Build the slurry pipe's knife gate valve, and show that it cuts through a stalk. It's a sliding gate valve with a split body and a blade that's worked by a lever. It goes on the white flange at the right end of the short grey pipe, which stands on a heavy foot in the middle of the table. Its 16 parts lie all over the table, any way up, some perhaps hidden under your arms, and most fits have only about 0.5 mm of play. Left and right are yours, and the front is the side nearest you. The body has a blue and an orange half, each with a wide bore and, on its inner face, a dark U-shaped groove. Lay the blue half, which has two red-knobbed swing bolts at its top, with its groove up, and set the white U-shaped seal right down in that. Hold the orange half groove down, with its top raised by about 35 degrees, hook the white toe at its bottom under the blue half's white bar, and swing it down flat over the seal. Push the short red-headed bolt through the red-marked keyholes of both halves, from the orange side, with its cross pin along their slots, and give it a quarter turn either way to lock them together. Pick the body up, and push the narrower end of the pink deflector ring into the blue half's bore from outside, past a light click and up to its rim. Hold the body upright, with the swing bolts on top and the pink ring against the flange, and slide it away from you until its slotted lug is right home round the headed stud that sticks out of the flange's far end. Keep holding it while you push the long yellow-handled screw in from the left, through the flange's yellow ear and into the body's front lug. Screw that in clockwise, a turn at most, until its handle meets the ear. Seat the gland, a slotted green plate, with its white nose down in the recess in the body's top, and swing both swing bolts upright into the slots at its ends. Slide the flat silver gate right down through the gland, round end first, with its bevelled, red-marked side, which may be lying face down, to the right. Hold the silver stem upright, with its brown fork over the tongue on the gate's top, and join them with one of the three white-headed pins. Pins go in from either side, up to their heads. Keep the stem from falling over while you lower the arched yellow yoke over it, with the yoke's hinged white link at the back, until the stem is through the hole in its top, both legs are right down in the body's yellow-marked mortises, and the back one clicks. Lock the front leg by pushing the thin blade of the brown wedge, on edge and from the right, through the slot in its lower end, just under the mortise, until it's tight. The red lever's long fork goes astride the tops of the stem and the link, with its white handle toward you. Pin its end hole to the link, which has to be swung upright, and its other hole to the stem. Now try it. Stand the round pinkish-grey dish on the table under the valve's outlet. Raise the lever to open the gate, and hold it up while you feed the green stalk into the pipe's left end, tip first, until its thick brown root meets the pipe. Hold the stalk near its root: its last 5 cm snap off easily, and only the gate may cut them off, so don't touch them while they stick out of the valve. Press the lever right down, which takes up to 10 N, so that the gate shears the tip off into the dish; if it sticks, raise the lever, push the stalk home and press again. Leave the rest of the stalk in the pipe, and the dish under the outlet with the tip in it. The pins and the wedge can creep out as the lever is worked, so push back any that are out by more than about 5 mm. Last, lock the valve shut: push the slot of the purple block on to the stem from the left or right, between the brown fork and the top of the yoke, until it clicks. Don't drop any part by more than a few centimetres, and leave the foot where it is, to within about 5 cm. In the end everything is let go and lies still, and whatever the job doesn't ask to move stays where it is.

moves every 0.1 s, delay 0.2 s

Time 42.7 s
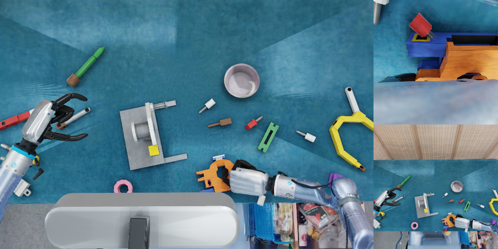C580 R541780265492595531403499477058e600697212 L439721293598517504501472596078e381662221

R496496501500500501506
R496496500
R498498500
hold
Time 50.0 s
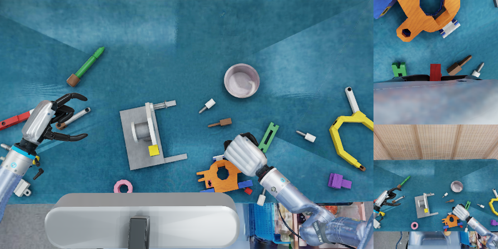C580 R539763280497597525409487539014e600675229 L439721293598517504501472596079e381662221

R479494474480478499492
R481503479480478498492
R481507484480479497492
R481511484478480495492
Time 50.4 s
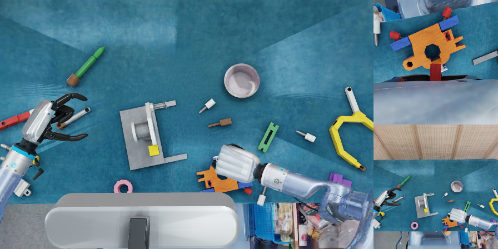C580 R530758267491599490401492513014e591659241 L439721293598517504501472596079e381662221

R481513482477480495492
R486512485480484495492
R489511486482487495492
R493508490488491496492
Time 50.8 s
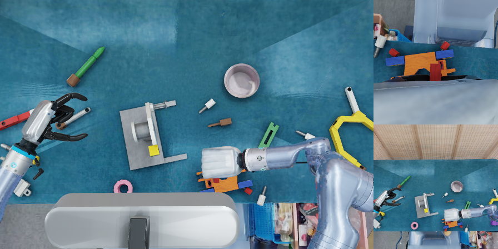C580 R522762260503590456401498490014e573661253 L439721293598517504501472596079e381662221

R495505494493493498492
R499502497497497499492
R500502498
R501501498
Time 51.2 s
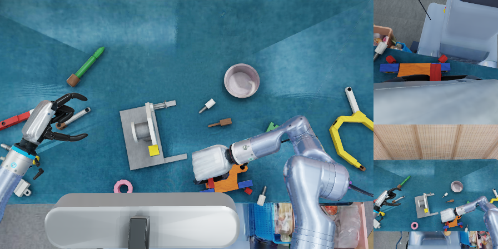C580 R519764256512581443402500479014e564668256 L439721293598517504501472596079e381662221

R502500499
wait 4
R500503499500498498492
R500505498501496496492
R499504499501497497492
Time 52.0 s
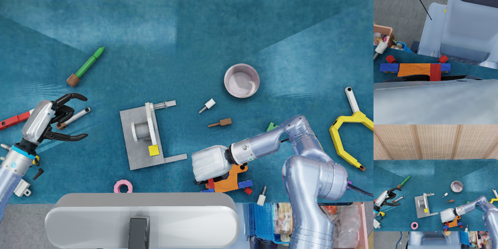C580 R519765256513581443402501478014e563668256 L439721293598517504501472596079e381662221

R500502499
hold
hold
hold
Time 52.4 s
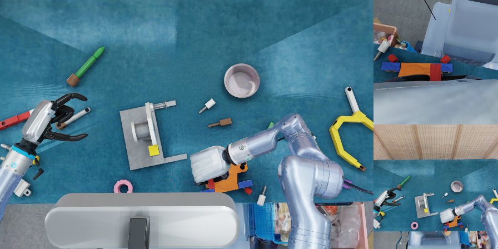C580 R519766256518581444403504475014e561668256 L439721293598517504501472596079e381662221

hold
R499501500
R499502500
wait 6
R500500501501500501492
R500500502
R499499502
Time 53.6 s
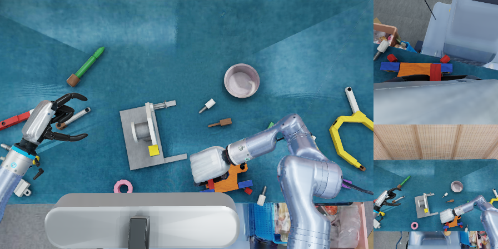C580 R519766256518581444403504475014e561668256 L439721293598517504501472596079e381662221

hold
hold
hold
hold
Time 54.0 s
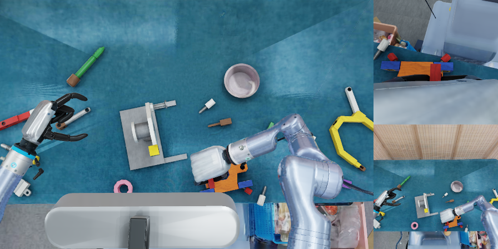C580 R519766256517582445403504475014e561669256 L439721293598517504501472596079e381662221

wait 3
R500500500500499501492
R500501499
R501504499
R501505499
R501506500
R500506500
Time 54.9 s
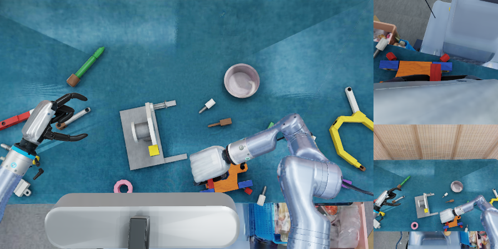C580 R519767256517582445403503474014e561670256 L439721293598517504501472596079e381662221

R500500500
hold
R501500500
hold
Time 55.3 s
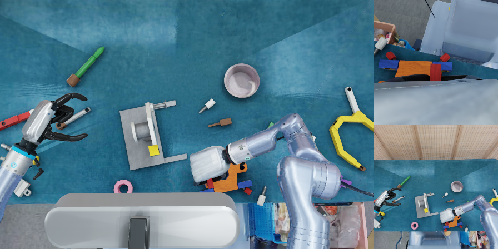C580 R519767256517582445403502474014e561671256 L439721293598517504501472596079e381662221

hold
R501499500
R500502500
R500505500
R500507500
R500500500
R500500500500500500492
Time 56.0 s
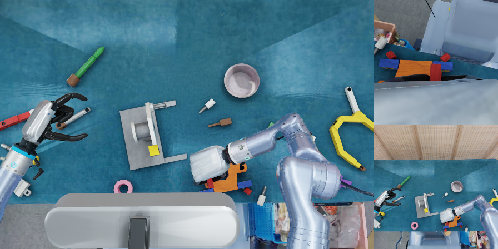C580 R519767256516582445403502474014e561671256 L439721293598517504501472596079e381662221

R501500500
hold
hold
hold
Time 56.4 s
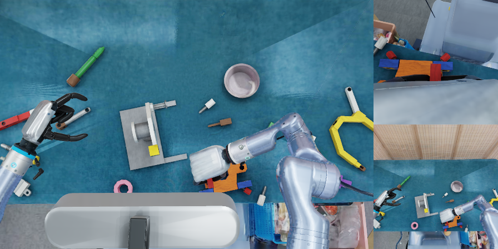C580 R519767256516582445404502474014e561671256 L439721293598517504501472596079e381662221

R500497500
R500495500
R500496500
hold
hold
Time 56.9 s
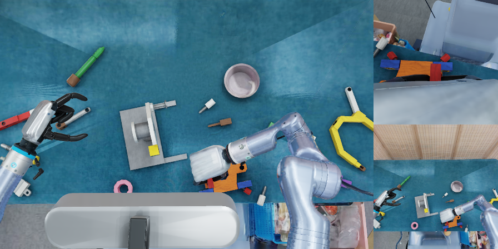C580 R519766256516582445404502474014e561670256 L439721293598517504501472596079e381662221

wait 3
R500501499500501499492
R499502498501502498492
R499501499
hold
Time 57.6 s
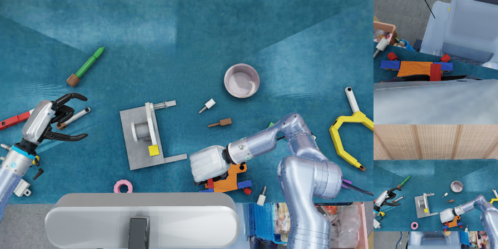C580 R519766256517582445403503475014e561669256 L439721293598517504501472596079e381662221

hold
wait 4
R499501500499499501492
R499503500
R500506499
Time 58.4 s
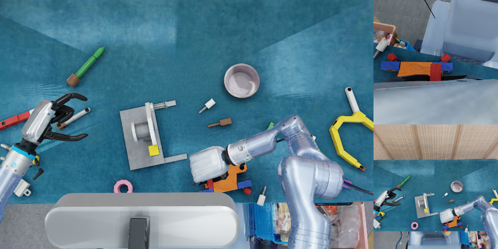C580 R519766256517582445403503475014e561668256 L439721293598517504501472596079e381662221

R501506499
R501506499
R500500500
hold
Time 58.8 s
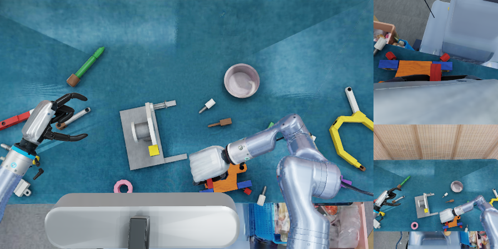C580 R518767256516582445403502475014e561670256 L439721293598517504501472596079e381662221

hold
hold
hold
hold
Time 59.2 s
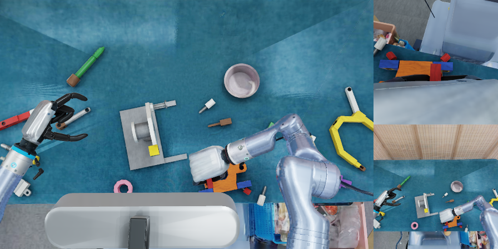C580 R518767256517582445403503475014e561670256 L439721293598517504501472596079e381662221

hold
R500502500
R500505500
R500507499
R500507500
R501506500
R501506500
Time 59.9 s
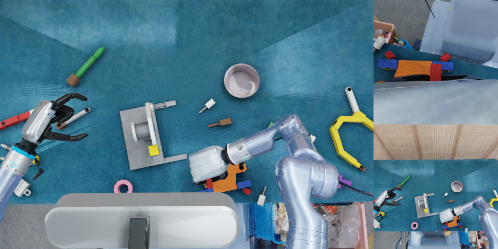C580 R518769256517582445403502475014e561672256 L439721293598517504501472596079e381662221

R500507500
R500507500
R500506499
R500506499
